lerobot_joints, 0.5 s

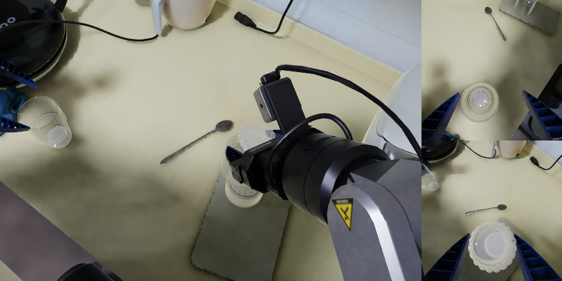R joints -31 -66 17 -122 95 -65 77, 383 -118 235, 30 61 -73, 87 -49 -6, 65. L joints 35 55 31 -132 -86 -68 -50, 241 287 168, 37 -54 -76, -71 -69 14, 102. Camera 155 -199 717, 37 26 -89, 57 -82 0
{"right_j1.pos": -31.2, "right_j2.pos": -65.9, "right_j3.pos": 16.8, "right_j4.pos": -122.1, "right_j5.pos": 94.7, "right_j6.pos": -65.1, "right_j7.pos": 76.7, "right_grip.pos": 64, "left_j1.pos": 34.9, "left_j2.pos": 55.0, "left_j3.pos": 31.3, "left_j4.pos": -131.9, "left_j5.pos": -85.6, "left_j6.pos": -68.2, "left_j7.pos": -49.9, "left_grip.pos": 100}

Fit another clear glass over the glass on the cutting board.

{"right_j1.pos": -34.8, "right_j2.pos": -65.0, "right_j3.pos": 20.3, "right_j4.pos": -119.1, "right_j5.pos": 95.4, "right_j6.pos": -67.3, "right_j7.pos": 71.2, "right_grip.pos": 26, "left_j1.pos": 36.3, "left_j2.pos": 61.1, "left_j3.pos": 31.5, "left_j4.pos": -130.0, "left_j5.pos": -90.5, "left_j6.pos": -70.3, "left_j7.pos": -40.9, "left_grip.pos": 100}
